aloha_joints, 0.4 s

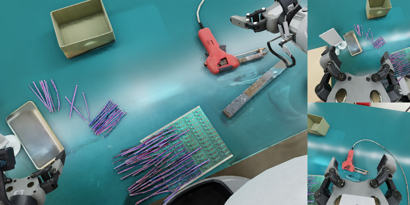R joints 48 -47 -79 -127 47 31 -35, 462 -251 202, 82 11 -56, 15 -99 3, 121. L joints 110 -81 -123 -132 51 -30 -60, 349 348 192, 78 -21 -59, -24 -97 3, 121. Camera 175 149 850, 25 -12 -96, -44 -90 0
[1.913, -1.421, -2.140, -2.307, 0.898, -0.515, -1.047, 1.00, 0.841, -0.813, -1.383, -2.220, 0.816, 0.549, -0.606, 1.00]

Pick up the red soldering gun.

[1.913, -1.421, -2.140, -2.307, 0.898, -0.515, -1.047, 1.00, 0.827, -0.889, -1.292, -2.146, 0.939, 0.537, -0.419, 1.00]
